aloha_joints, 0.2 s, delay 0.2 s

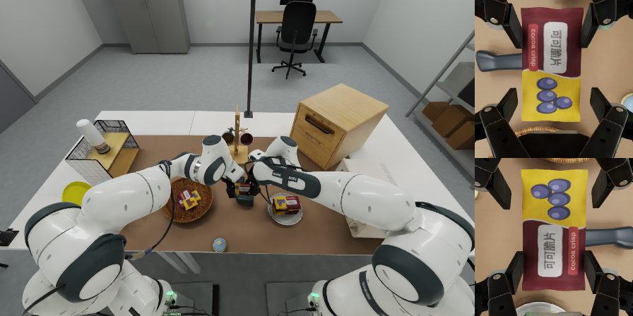R joints 18 -6 15 -130 31 133 -76, 415 -23 159, -3 41 -91, 100 3 -2, 66. L joints -37 -7 -2 -129 -15 129 60, 410 40 157, 0 -22 -98, -100 -3 1, 86. Camera -81 17 964, 65 1 -76, 1 -100 -1
[-0.653, -0.123, -0.032, -2.253, -0.263, 2.259, 1.039, 0.98, 0.309, -0.110, 0.264, -2.278, 0.541, 2.320, -1.324, 0.75]

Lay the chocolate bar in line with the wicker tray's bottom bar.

[-0.650, -0.123, -0.034, -2.253, -0.263, 2.263, 1.040, 0.30, 0.310, -0.111, 0.264, -2.280, 0.540, 2.317, -1.324, 0.30]
